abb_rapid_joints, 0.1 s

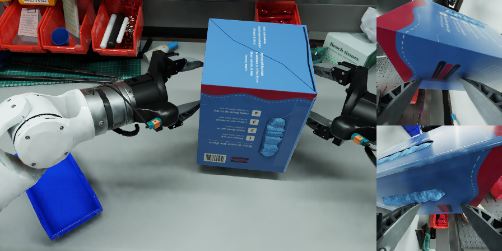R joints -3 -11 -7 -98 5 -28 6, 555 -180 194, 65 74 -17, 27 -1 96, 76. L joints 43 -35 -46 -109 7 -3 -28, 557 13 194, 62 -76 -20, -27 3 -96, 75. Camera 73 -8 658, 63 5 -77, 9 -100 0
T_ROB_R: MoveAbsJ [-2.5,-11.1,-6.6,-98.2,5.2,-28.4,6.4], vmax, fine, tool0;
T_ROB_R: g_MoveTo 76.4;
T_ROB_L: MoveAbsJ [43.5,-35.1,-45.5,-109.3,6.8,-3.4,-27.6], vmax, fine, tool0;
T_ROB_L: g_MoveTo 75.2;

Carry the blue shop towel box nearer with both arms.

T_ROB_R: MoveAbsJ [-1.9,-9.1,-6.1,-105.9,5.9,-26.8,6.5], vmax, fine, tool0;
T_ROB_L: MoveAbsJ [46.1,-31.0,-47.6,-115.1,3.7,-4.2,-26.2], vmax, fine, tool0;
T_ROB_L: g_MoveTo 76.1;
